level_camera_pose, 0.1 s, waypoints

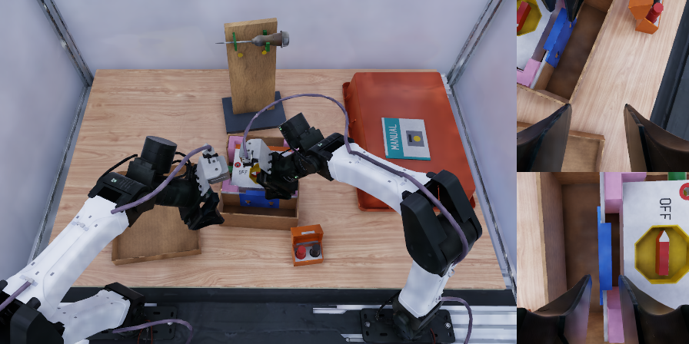R 15 848 456, -67 74 6, 10 0 100, 27. L -99 775 371, 77 61 19, 31 -11 -94, 50. Camera 947, -1 86 51, 100 1 0
R504712364433574506510500600027 L475694343577561519531489406050

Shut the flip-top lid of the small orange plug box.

R507705362436576508521507598028 L483701338585550518526491404055
